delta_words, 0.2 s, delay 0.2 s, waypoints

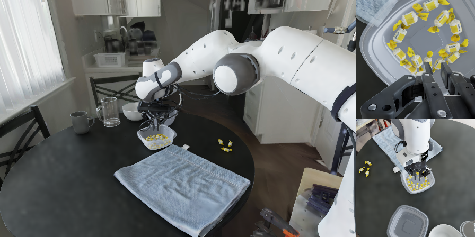R -121 484 996, -2 99 15, -100 -3 8, 20. Camera 562, -1 40 92, 100 2 0

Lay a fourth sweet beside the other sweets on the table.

R left 6 down 57 away 6 tipaway 1 tipleft 1 close 1
